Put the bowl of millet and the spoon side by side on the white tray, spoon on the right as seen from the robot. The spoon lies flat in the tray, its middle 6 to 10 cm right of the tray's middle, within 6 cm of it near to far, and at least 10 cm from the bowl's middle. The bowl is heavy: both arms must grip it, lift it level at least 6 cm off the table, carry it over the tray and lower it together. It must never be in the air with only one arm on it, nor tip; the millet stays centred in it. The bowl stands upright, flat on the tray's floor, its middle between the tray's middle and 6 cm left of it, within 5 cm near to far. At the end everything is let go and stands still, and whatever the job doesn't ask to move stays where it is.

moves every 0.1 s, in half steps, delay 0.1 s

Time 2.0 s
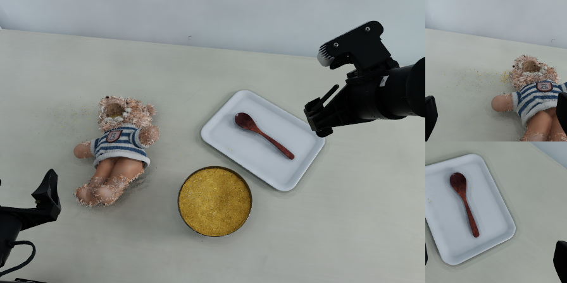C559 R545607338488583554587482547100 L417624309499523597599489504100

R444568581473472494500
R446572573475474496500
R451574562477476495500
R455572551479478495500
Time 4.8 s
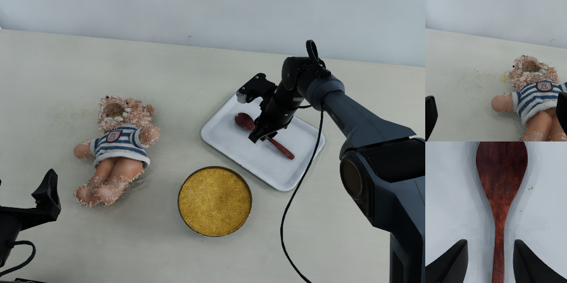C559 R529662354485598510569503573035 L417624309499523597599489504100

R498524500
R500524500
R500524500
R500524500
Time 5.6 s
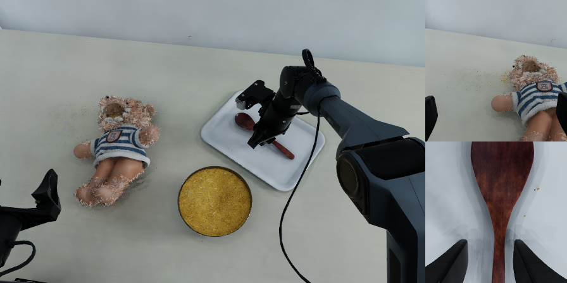C559 R529667354485598510569503573035 L417624309499523597599489504100

R500504500
hold
R502500502500500498479
R505494503500500498479
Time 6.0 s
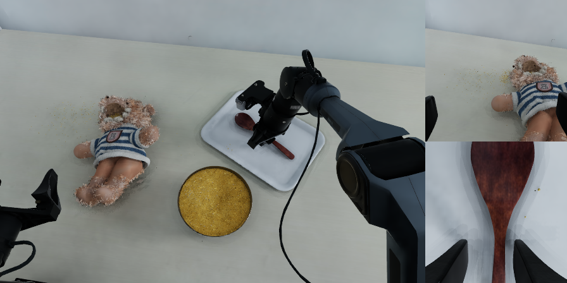C559 R529667354485598510569503573025 L417624309499523597599489504100

R503494504500500500475
R503494504500500500485
R505494503500500498492
R505494503500500498492
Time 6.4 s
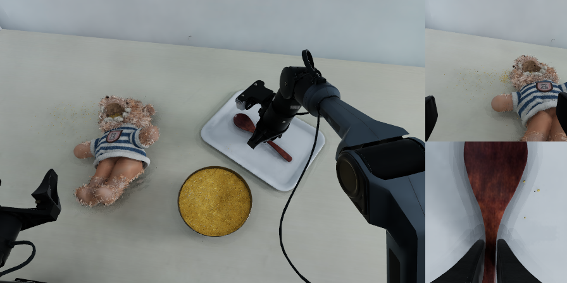C559 R529667354485598511569503573009 L417624309499523597599489504100

R504494501500500500492
R504478501500516500492
R504460501500530498492
R512454496500542498492
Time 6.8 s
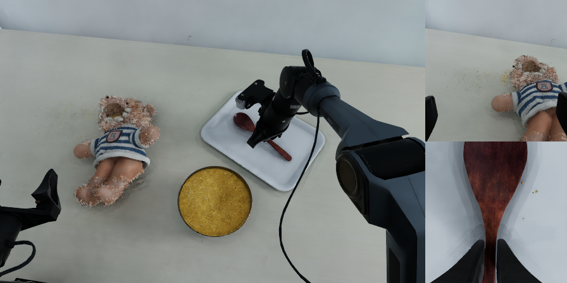C559 R529666354485598511573504568009 L417624309499523597599489504100

R515452492500546498492
R520464485502548500492
R523478480500550498492
R527486478502550498492
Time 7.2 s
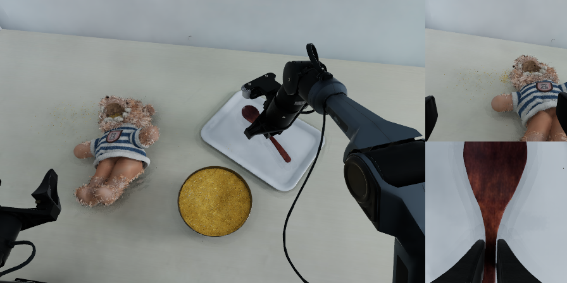C559 R532661352489599512588504547009 L417624309499523597599489504100

R530488481504550497492
R531488481504550499492
R532488483504550499492
R534488483506552499492
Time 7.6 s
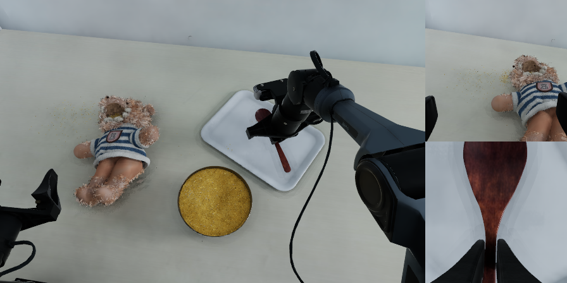C559 R535660348494599514598503522009 L417624309499523597599489504100

R536488482506552497492
R536488482506552497492
R536488484504552497492
R527488492504536499492
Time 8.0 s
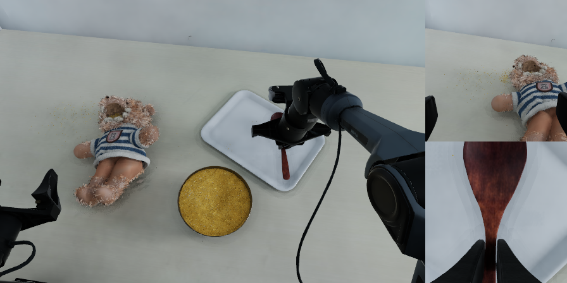C559 R540660343501599515600501491009 L417624309499523597599489504100

R523490492506536499492
R523492492506536497492
R519492495506530497492
R514498498504524497492
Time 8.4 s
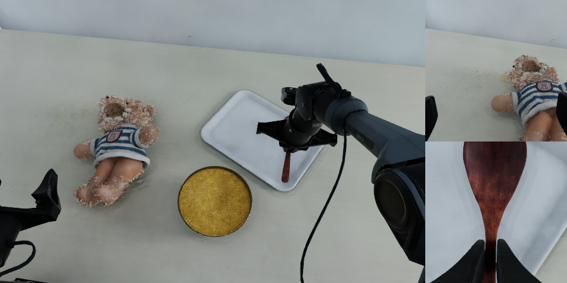C559 R543660342504599515596500474009 L417624309499523597599489504100

R510502498504516499492
R508506499504516499492
R508510499504516499492
R508508499504514497492
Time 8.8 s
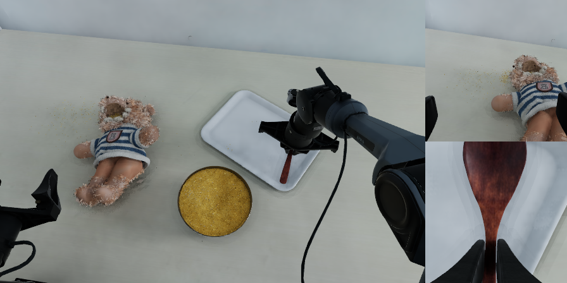C559 R544661341506599515594500465009 L417624309499523597599489504100

R506506499504508497492
R504502499
hold
hold
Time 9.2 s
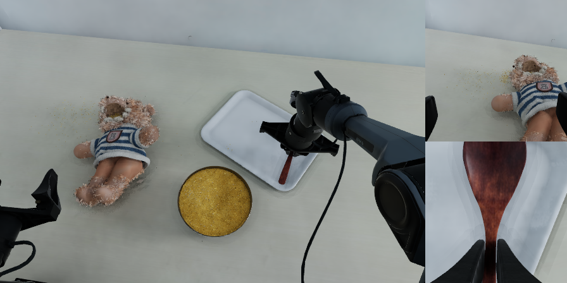C559 R544662341507599516592500462009 L417624309499523597599489504100

hold
R502506502
R500510502
R500514502
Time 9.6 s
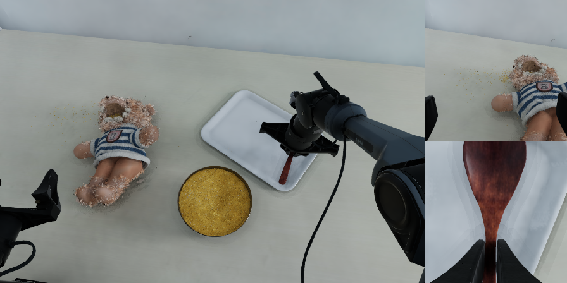C559 R545662341507598517592500462009 L417624309499523597599489504100

R498520500
R500518500
R500514498
R500508500
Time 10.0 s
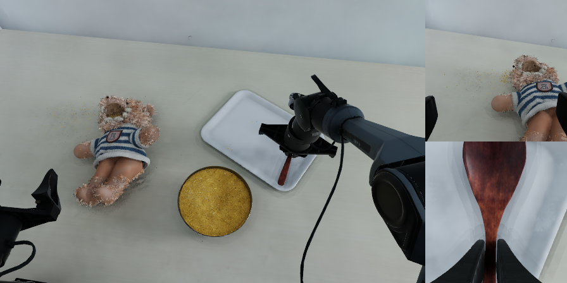C559 R544664342507598517592500462009 L417624309499523597599489504100

R502506500
R502504500
R502504500498500500514
R502504500498500500510
R500502500500500500507
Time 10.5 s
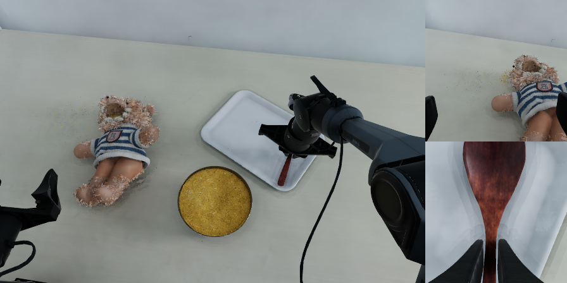C559 R544665341507598517592500462019 L417624309499523597599489504100

hold
hold
hold
hold
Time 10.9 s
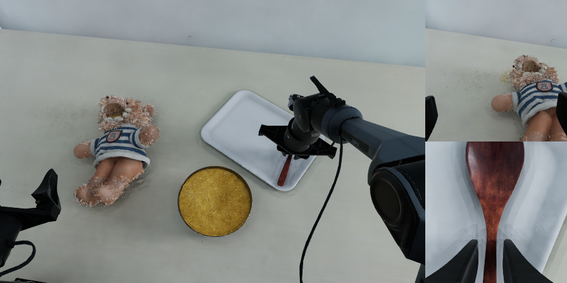C559 R544665341507598517592500462019 L417624309499523597599489504098

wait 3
R500482498 L499498506487496492491
R499466496 L500496510475494484491
R499438494 L509492517466496479485
R497414494 L519490521464498475489
R495428495 L519492517473500482494
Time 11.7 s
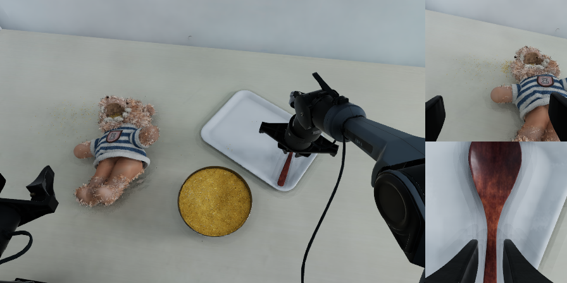C559 R544659341507598517592500462019 L418624310499538593598483508082

R489430483 L533496517473506482490
R481428470 L545498519471510482491
R482440472 L539498516476508486495
R472446460501496506500 L549498517474512486491
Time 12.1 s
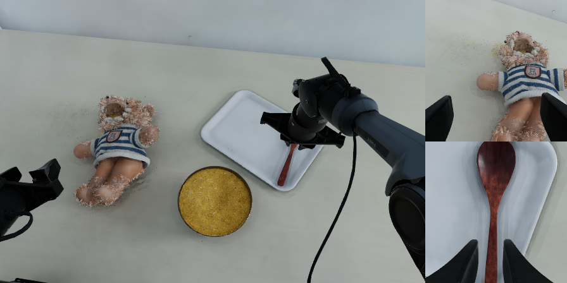C559 R543649339508598517593499462019 L423624313506551586597476507073

R466452447503492510500 L561502517472514488491
R468464450503492510500 L552502512476514491495
R461472443504490514500 L560502511477514493491
R456478438506488515500 L568506510473518496491
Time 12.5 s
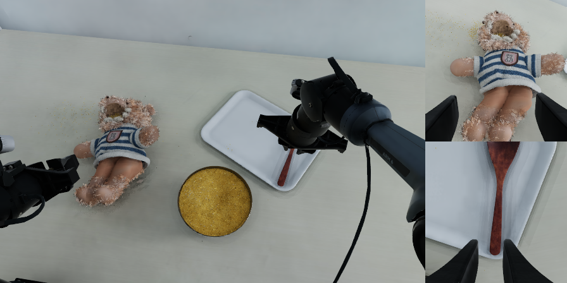C559 R539643331503598519594503466019 L432625315516562577596471504061

R464482449506490511500 L562504507477514495495
R460482449506490511500 L565506502477516497491
R459482446506490511500 L574510497473518498492
R462484449506490511500 L570510497475516498495
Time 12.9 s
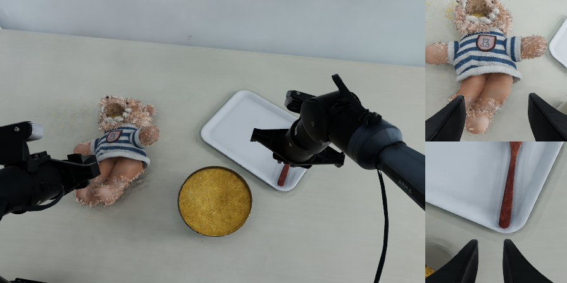C559 R533641322497598521595509471019 L443626315524572565595470498050

R462486447506490513505 L573512491476516500491
R459486446506490513505 L579516486474518502491
R462486447506490511500 L578516484476518502495
R462484447506490511500 L578518478476516504490
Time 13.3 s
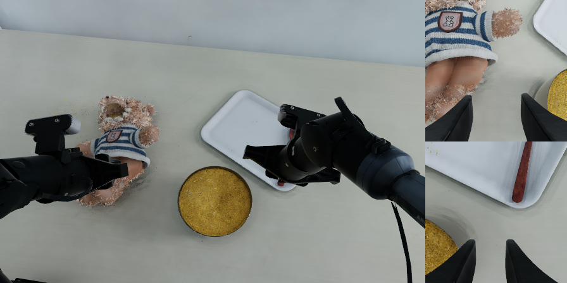C559 R528639313491597523596515477023 L455629314529580552595471492041

R464484453506492511500 L573520475477514506491
R469486456506494511500 L567518476479512505495
R472488464503496510500 L556516479483510505500
R480492475503498508500 L538510486488506504500
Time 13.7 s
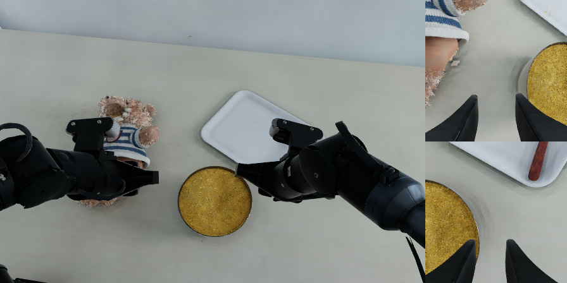C559 R523638306485596525597519483023 L466633310530587539595473487033

R483492480503498506500 L530508487490504503493
R485492482503500506500 L526508488490502503493
R487492484501500506500 L526508488490502503500
R488492486501500506500 L523508488492502503500
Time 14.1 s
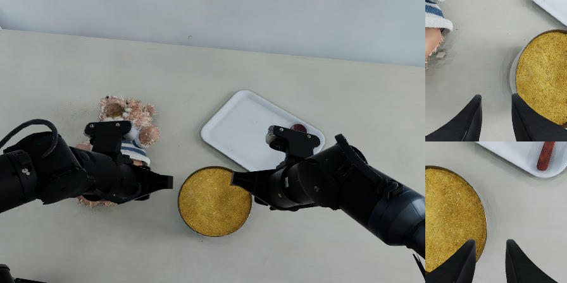C559 R522637303484595526596521483023 L469635308529589535596475486026

R490492485 L521506491492502503500
R488492486501498506500 L521506491492502503500
R488494486 L521504491494502503500
R490494487 L521504491494502503500
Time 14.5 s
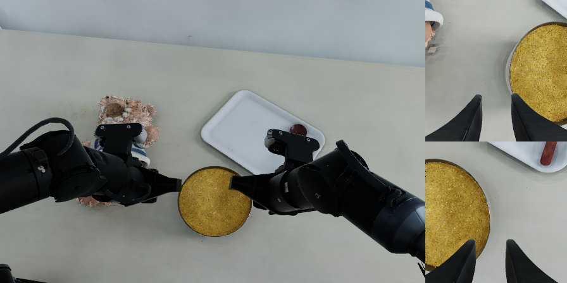C559 R521637301482595526596522485023 L472636307528591532596476486026

R491494491 L513502492
R493494495 L508500497
R495494497 L506500497
R495494497 L506500499
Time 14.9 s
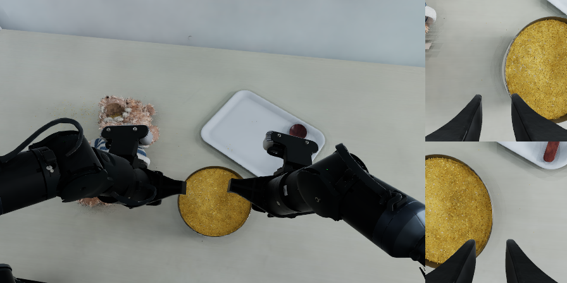C559 R520637301482595526596522485023 L473636306527591531596476486026

R495494497 L506500499
R495496497 L504498499
R498498498 L504498499
hold
hold
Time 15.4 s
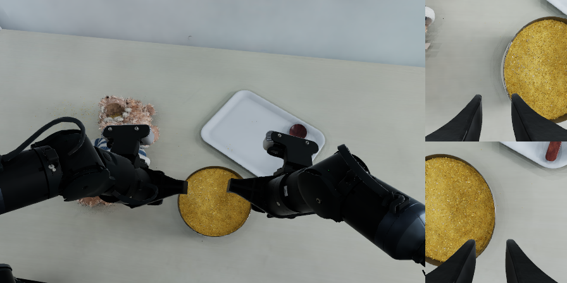C559 R520636301481595526596523485023 L473636306527591531596476486026

R495516505502498500500 L509518503
R492534511 L519534505
R488552516 L528552510
R489560518500500500500 L532558511
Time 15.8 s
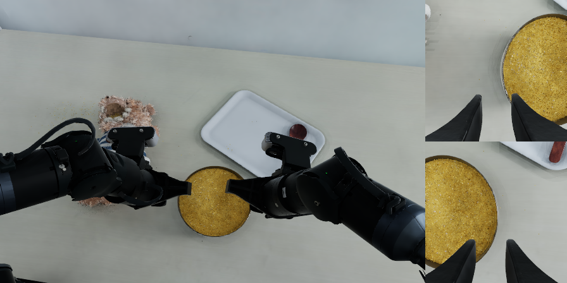C559 R518641302480594528596525485023 L476641307526592529596477487026

R488554516 L524552512
R490548514 L518544513
R492542511 L514538512
R493538509 L510534511
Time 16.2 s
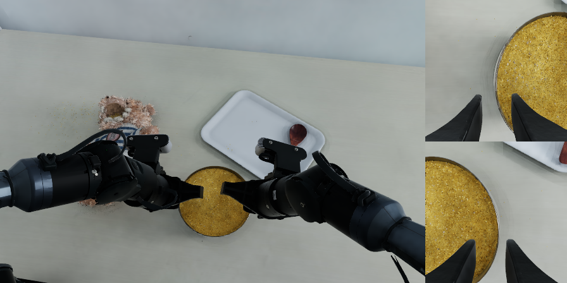C559 R517647304480594528595525484023 L480648309526592530596477487026

R495530507 L507524509
R497526505 L503520508
R497524505 L503520508
R496526503 L503520508
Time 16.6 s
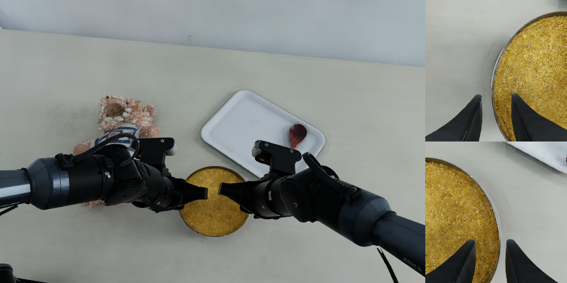C559 R516650305480594529595526485023 L481651309526592530596476487026

R496526503 L501522508
R498526502 L499520508
R498524502 L499518508
R500518500 L497512507
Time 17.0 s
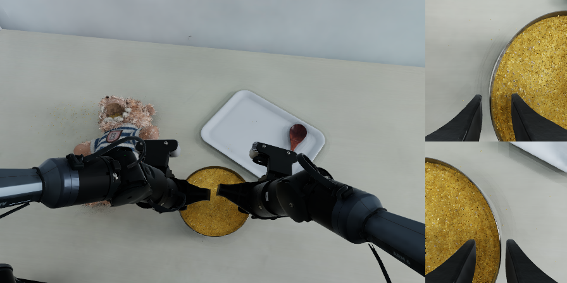C559 R515653306479594529595526485023 L482653310527592530596476487026

R502514500 L497508505
R502512498 L494506503
R502510498 L494506503
R502510498 L494506503
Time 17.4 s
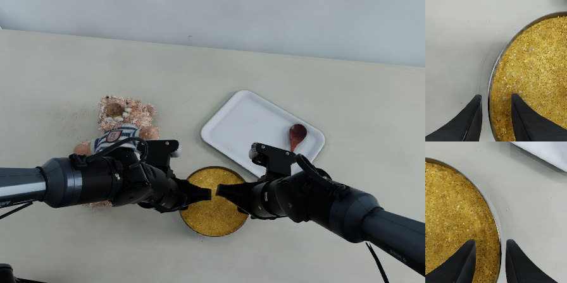C559 R515653306479594529595526485023 L482654310527592530596476487026

R502510498 L494506503
R502508500498498498477 L494506501500502500474
R502506500500498498477 L494506499498500500474
R498502500500498500490 L493506497498500502486
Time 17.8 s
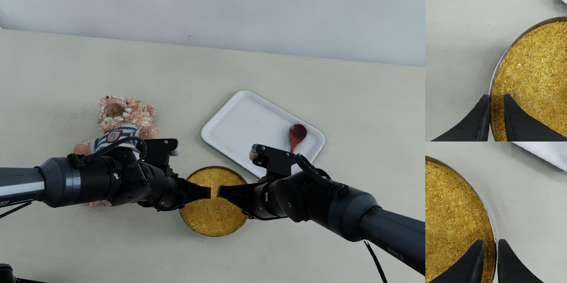C559 R517654306481594527596524485004 L481653312527591532596476487004

R492498503 L501508492
R492498503 L501508492
R492498503 L501508492
R492498503 L503508491
R492498503 L503508491
R494498503 L503508491
R494500503 L503508491
R494498503 L503508491
R494498503 L501508492
R494500503 L503508491
R494498503 L503508491
R494498503 L501508492
R494500503 L503508491
R494500503 L503508491
R494498503 L503508491
R494498503 L503508491
R494478503 L503486491
R494456503 L501464492
R494428503 L501434494
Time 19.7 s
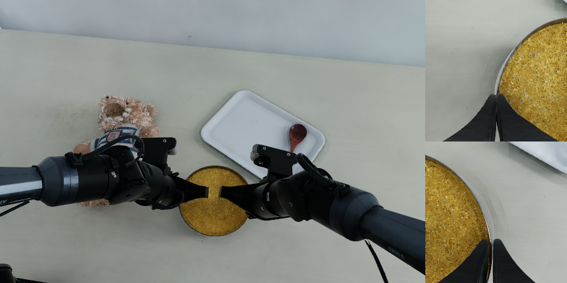C559 R517654305481595526596523486004 L481653311527591531596477485004

R495400505 L506404497
R506382527507502503497 L519382521501498494497
R517374548511504504498 L529378542504498489497
R527396573513504504498 L541400567506498487497
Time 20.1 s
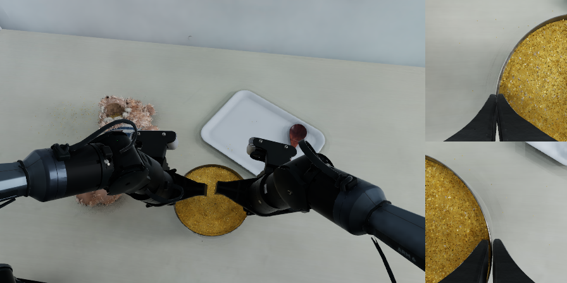C559 R516643307482596521597521486003 L480642312522594527597482485003

R534416588513504506498 L547420580506498487497
R536436588513504506498 L549438580506498487497
R534448590513504506498 L549452582504498487497
R534454592513504506498 L549458586504498487497
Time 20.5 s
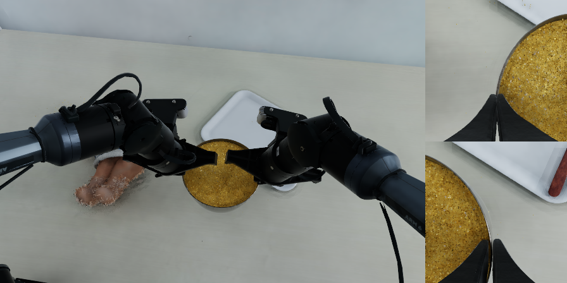C559 R521639317482596521597521486003 L485638322522594527597481484003

R534456592513502506498 L549460584506496487497
R535454594513502506498 L551458585506496487497
R535452596513502506498 L552456587506496487497
R534450592513504506498 L549454586506498487497
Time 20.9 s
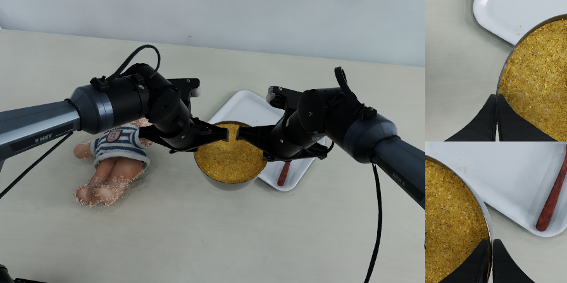C559 R526641329482596520597521486003 L490639335522594526597482485003

R534448592515504506498 L551452585506498487497
R537446594515504506498 L552452587506496487497
R534444590513504506498 L551450581506496487497
R534446590515502506498 L551452583508496485497
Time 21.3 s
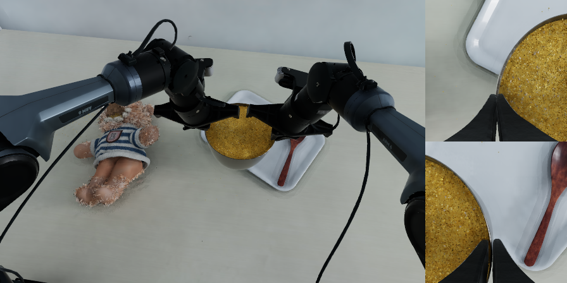C559 R532642342482596520597521485003 L496641348522594525597482484003

R534446590515502506498 L549452584506496485497
R533446582515502504498 L546452578506496485497
R524456567515504504498 L542464560508496485497
R518464550515502506498 L533472542508496485497
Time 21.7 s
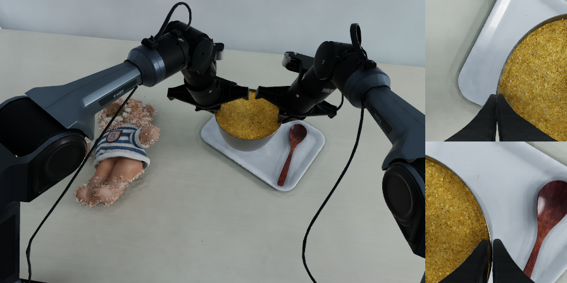C559 R537645354482596519597521485003 L501644360521594525597482484003

R514468538515502506498 L529474532508494485497
R511462535515504506498 L529470528508496485497
R511456531517504505498 L526464526510496484497
R508450529519504503498 L524456523512496484497
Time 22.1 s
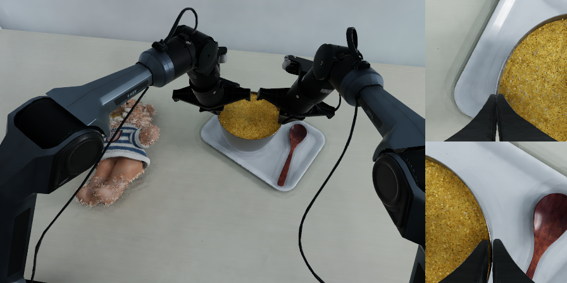C559 R538651356481597517596522485003 L502649361521595522597482485003

R506448525521504503498 L521454521514496484497
R506448523519504505498 L521456519512496484497
R506452523519504505498 L521458517512496484497
R503454522519504503498 L519460517512496484497
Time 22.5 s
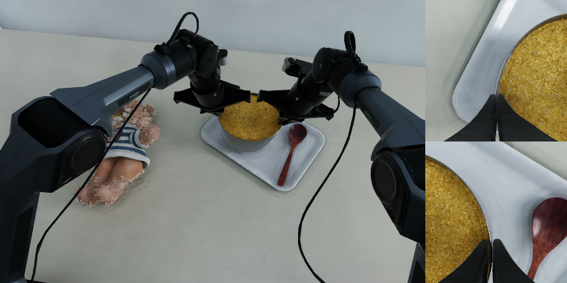C559 R538652356481597518596522485003 L502651362521595523597482485003

R503454522517504504498 L519462515510496484497
R503452520515504506498 L519460515510496486497
R503452518515504504498 L518460513508496487497
R503452518515504504498 L518460511508496487497
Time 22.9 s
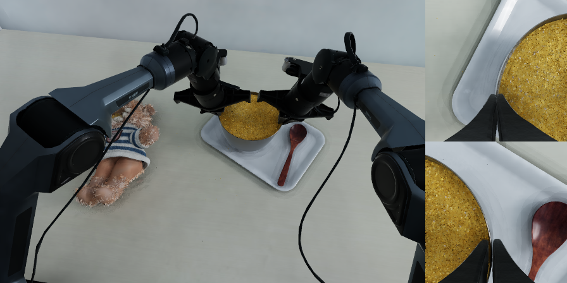C559 R538652357481596520597522486003 L502651362522594525597481484003

R503452518515504504498 L518460513508496487497
R503452518513504504498 L518460511508496487497
R502454516513504504498 L518462511506496487497
R502458514511504504498 L516464510506496489497
R500460512511502504498 L513466508507496491497
